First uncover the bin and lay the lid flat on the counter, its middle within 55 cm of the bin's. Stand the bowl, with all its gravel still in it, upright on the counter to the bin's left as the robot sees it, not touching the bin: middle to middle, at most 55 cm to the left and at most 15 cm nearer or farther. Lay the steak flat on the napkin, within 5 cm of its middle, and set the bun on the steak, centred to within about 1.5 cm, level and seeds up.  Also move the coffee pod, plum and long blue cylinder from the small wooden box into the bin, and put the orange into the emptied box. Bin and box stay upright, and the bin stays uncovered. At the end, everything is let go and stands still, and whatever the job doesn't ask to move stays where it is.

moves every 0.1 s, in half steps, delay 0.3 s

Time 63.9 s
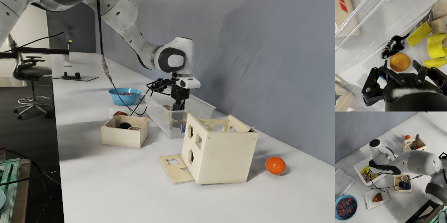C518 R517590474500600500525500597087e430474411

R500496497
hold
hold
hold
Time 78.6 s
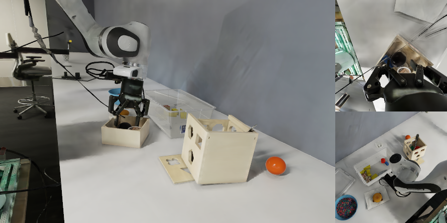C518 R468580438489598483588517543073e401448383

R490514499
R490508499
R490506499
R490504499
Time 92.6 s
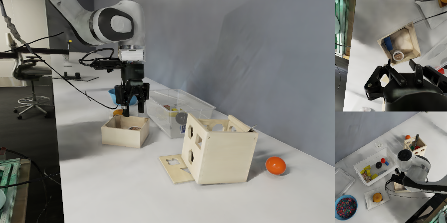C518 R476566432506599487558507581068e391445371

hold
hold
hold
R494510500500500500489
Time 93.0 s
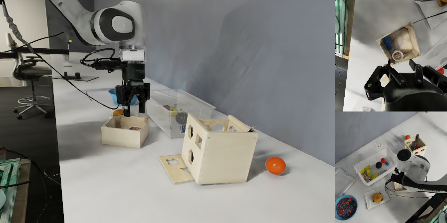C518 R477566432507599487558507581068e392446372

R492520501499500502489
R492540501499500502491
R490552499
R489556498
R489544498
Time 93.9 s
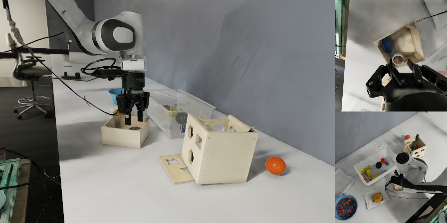C518 R477574432506599486558508581057e395446376

R495524490
R495524490
R496524489
R495518490
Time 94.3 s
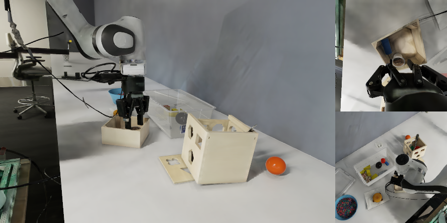C518 R477577432506599486557508581057e397447378

R495514490
R495514490
R495514490
R495514490
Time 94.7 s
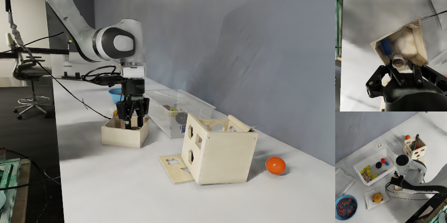C518 R477579432506599486557508581057e398447378

R495514490
R495512490
R495512490
R495504493
R497494495
R494492495
R492490493
R492492493
R492492493
R492492493
R492492493
R492492493
R492492493
R492492493
R493492496
R494494498
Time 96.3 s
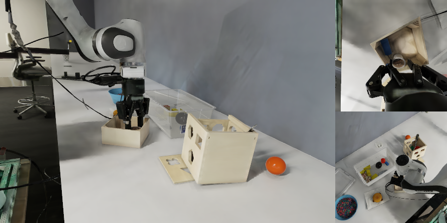C518 R477579432506599486558508581057e398447378

R496496499
hold
hold
hold
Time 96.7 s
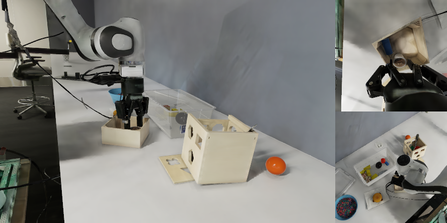C518 R476578431506599487558507581057e396446377

hold
R501506498
R501510498
R501514498
R503516500
R504518501
R506518502
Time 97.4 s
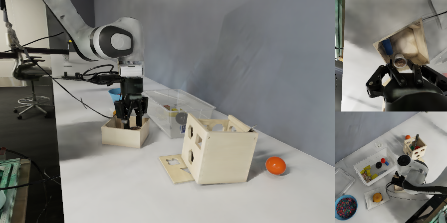C518 R476578431506599487558507581057e396446377

R507518504
R507516504
R509516505
R509514505
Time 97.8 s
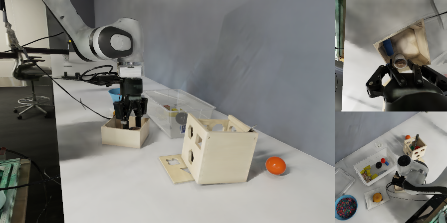C518 R475579431506599486558508581057e396446377

R509514505
R509512505
R509508505
R506504505
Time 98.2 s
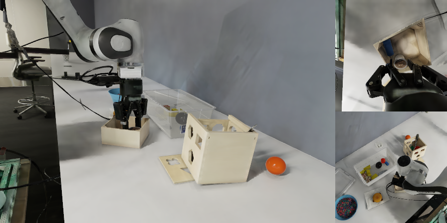C518 R475579430505599486558508581057e396446377

R505500504
R503496503
R503496503
R503496503
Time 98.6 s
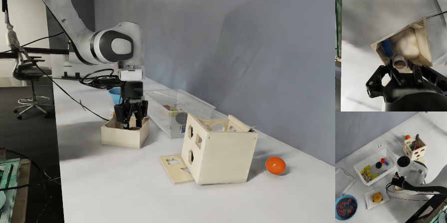C518 R476581431506599486558508581057e398447378

R502496501
hold
hold
hold
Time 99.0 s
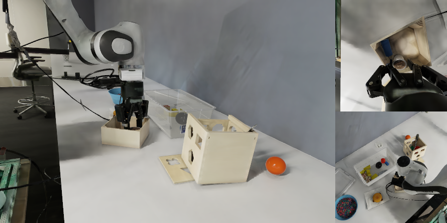C518 R476581431506599486558507581057e398447378

hold
R498500499499500502460
R498500499499500502460
R498498499499500502460
R497500497499500502460
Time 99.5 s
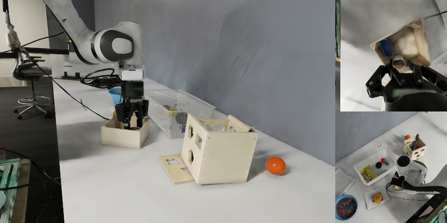C518 R476581431506599487558507581056e398447378

R498498499499500502460
R498498499499500502460
R497478503
R498460509
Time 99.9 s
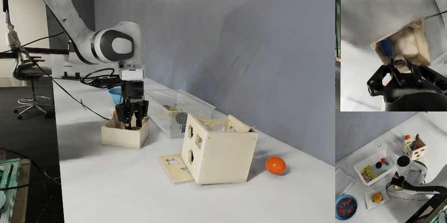C518 R476581431506599486558507581049e398447378

R500420521
R500384534
R505362555
R512354571506502500490
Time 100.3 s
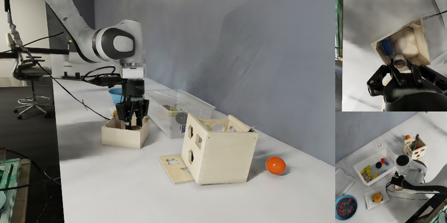C518 R477579431505599485559509581049e397447378

R517380581506504500490
R524412585504504501490
R529438586503504503490
R523468568503504505490
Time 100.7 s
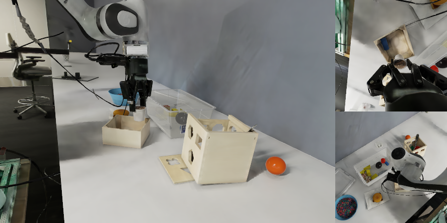C518 R480560438507599484558509581049e394446376

R531484574503504505490
R537492580503504505490
R545492592502504504490
R535494578502504504490
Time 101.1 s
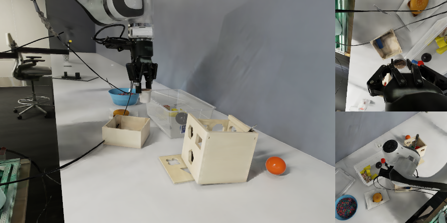C518 R484549448508599485559507580049e396447379

R538500581502504504490
R543504585503504505490
R549506593503504505490
R538506578503502505490
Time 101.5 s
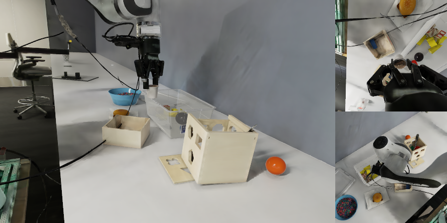C518 R489547457508599485560507579049e402449386

R541516581502504504490
R544524583502504504490
R549528590503504505490
R539524577503502505490
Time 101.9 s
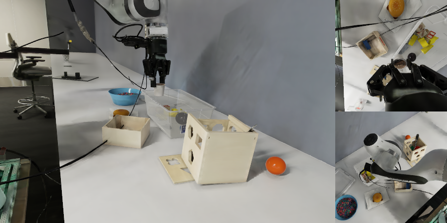C518 R496548467507599485561508579049e408453394

R539540571505502504490
R539552568
R542562571503504503490
R534550559503504503490
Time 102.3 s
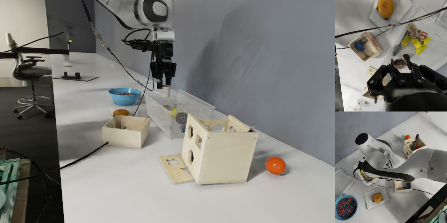C518 R501551475507599484562508578049e414458402

R531562550505504504490
R526570541506502502490
R524572537506502502490
R525568532507502501490
